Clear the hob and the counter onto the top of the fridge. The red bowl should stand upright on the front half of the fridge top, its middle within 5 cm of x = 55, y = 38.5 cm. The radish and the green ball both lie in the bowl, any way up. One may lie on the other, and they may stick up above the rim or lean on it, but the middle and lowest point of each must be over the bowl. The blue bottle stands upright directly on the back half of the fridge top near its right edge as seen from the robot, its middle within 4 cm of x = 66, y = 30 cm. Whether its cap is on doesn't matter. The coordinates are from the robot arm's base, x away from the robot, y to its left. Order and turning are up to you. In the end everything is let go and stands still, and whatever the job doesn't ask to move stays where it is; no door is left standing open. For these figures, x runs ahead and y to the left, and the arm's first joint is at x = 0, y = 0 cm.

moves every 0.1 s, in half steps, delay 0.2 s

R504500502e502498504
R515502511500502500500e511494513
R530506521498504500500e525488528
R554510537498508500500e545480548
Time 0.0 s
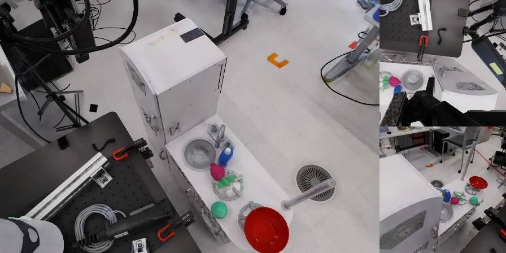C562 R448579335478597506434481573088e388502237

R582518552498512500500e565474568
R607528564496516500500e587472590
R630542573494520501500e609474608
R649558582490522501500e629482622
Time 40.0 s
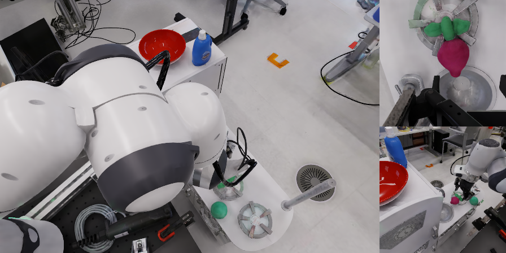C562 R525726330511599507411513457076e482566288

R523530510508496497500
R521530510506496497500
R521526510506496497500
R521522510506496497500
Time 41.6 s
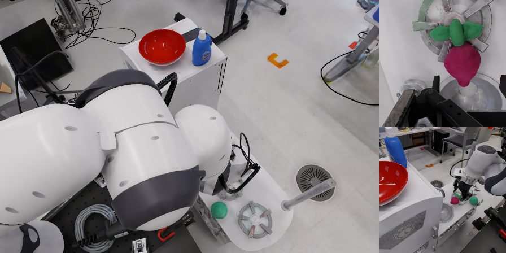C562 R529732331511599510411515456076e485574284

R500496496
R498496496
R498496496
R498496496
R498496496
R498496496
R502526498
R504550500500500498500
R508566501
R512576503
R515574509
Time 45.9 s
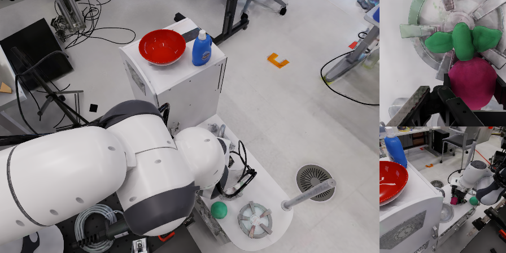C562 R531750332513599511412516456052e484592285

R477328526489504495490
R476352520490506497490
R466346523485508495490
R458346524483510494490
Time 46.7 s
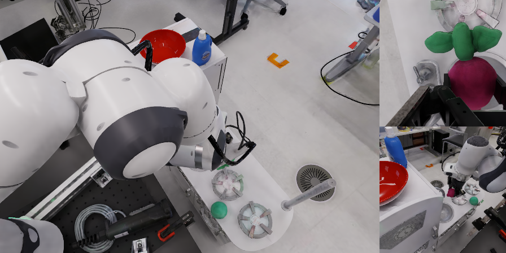C562 R527720343518598505412518456052e476564297

R462356518483512492490
R458344526481514492490
R456330539481514490490
R460364526485512493490
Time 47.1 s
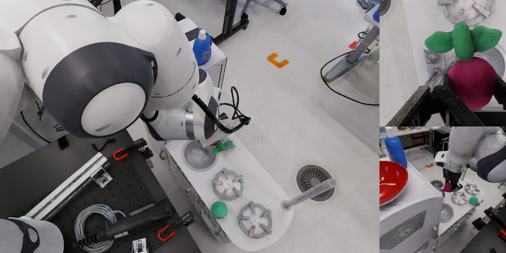C562 R523700351523597496412519457052e466546302

R457364528485512491490
R455364531483512492490
R452354541483514490490
R447340556481514488490
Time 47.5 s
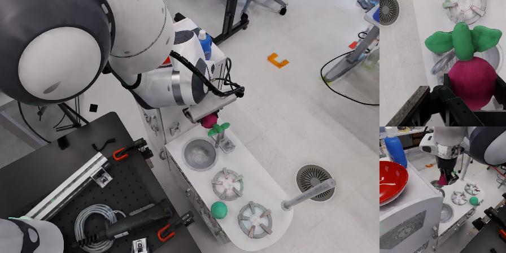C562 R518682359527596487411519459052e456534303

R448334565481514486490
R449336571480514484490
R449344575480514484490
R448356580480516484490
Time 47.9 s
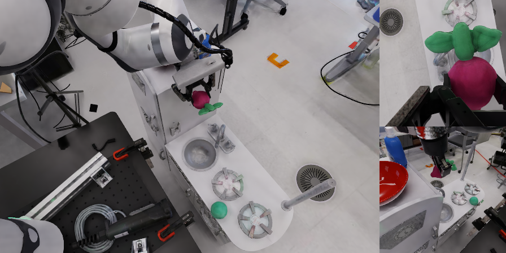C562 R511665367530593478410519460052e448527304

R446366584478518484490
R450390581480516484490
R456412579482516486490
R476446559489514489490
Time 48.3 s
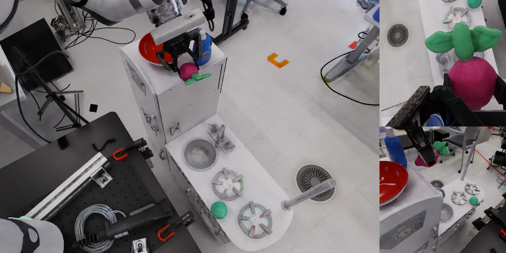C562 R501645379534588466410520462052e439524307

R476468559489514489490
R474480561489516487490
R465480570487516487490
R453496577489516487490
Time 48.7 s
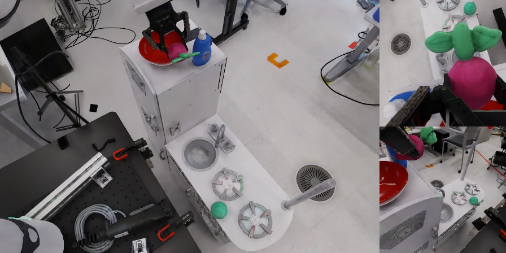C562 R494637388537583458410521463052e435529313

R450512579489516487490
R453526575489516487490
R472544557493514489490
R490552541497512490490
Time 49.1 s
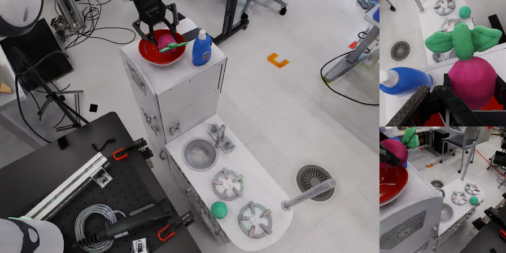C562 R485637397538578451409522464052e432539322

R507550525499512492490
R516536515501512492490
R517522510501510492490
R515506509503510492490
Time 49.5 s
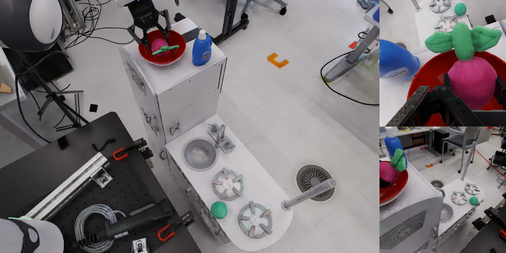C562 R480648403539576448409522465052e429552329

R513500507503510492490
R513496505503508492490
R513496505503508492490
R512498503503508492490
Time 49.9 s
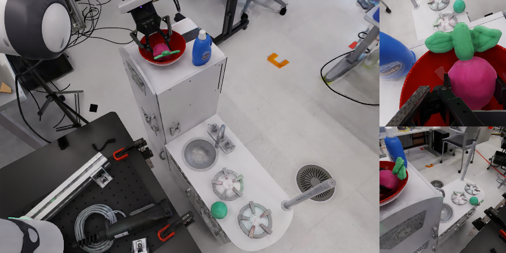C562 R480653404538576447409522466052e430557331

R512500503503508492490
R513500505503508492490
R515496505503508492490
R515494505503508492490
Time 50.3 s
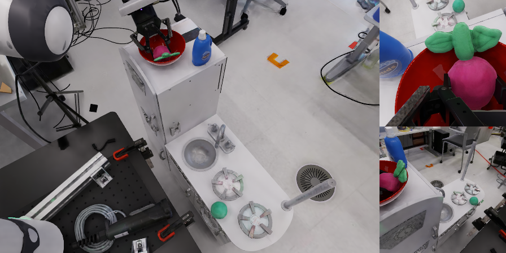C562 R480655404538576447409522466052e430559331

R513492505503508492490
R512490503503506492490
R510490503503506492490
R510490501503506492490
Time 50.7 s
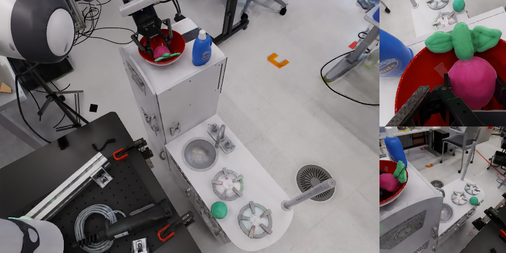C562 R480655404538576447409522466052e430560331

R510490501501506492490
R510490501501504494490
R508492501
R506494499
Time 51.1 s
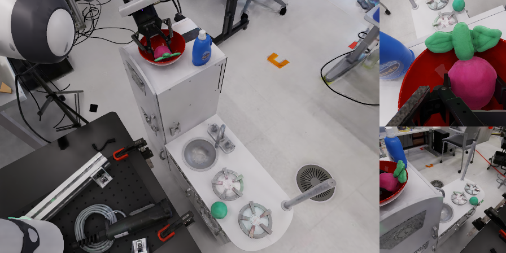C562 R481655404538576447408524469052e430560331

R504494498
R504494498
R504496500
R502496500
hold
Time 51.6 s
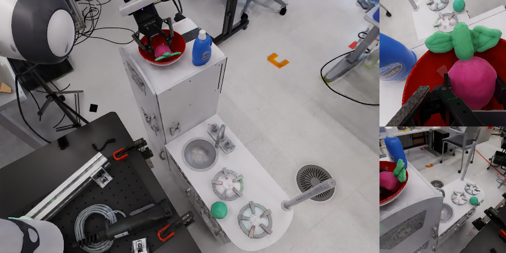C562 R481654404538575447408525470052e430560331

hold
hold
R500500498500500500518
R500500498500500500518
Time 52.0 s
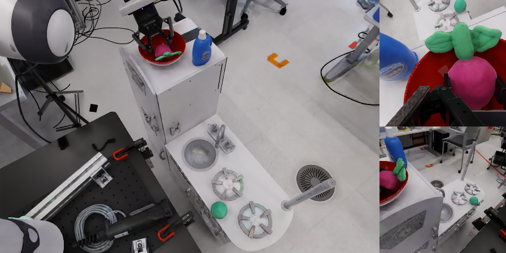C562 R482654404539575447408526469052e430560331

R500500498500500500518
R500500498500500500512
hold
hold
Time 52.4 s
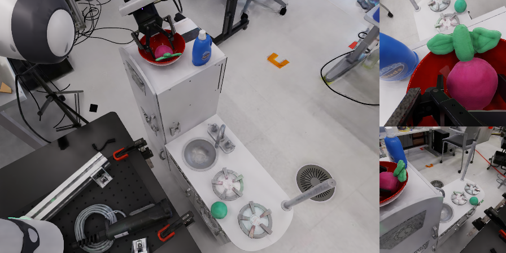C562 R482654404539575447408526469069e430560331

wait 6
R489480511
R480462524
R476430504502510504500
R476404482505518506500
R487414451507528509500
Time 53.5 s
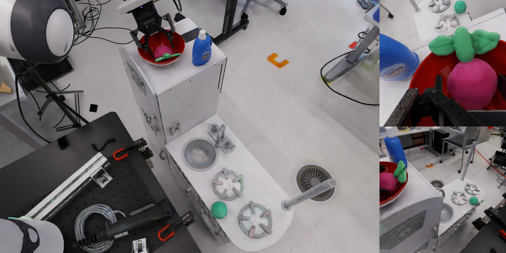C562 R481652405540574446409526469070e430560331

R494428424510534515500
R501448405512536517500
R506474395512538517500
R508496395514538515500
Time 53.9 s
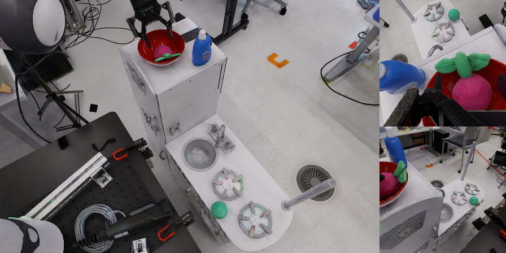C562 R482639398531576443405526483070e431550327

R506510399515536513500
R507524405515536513506
R507532409517536510506
R508534415517534510505
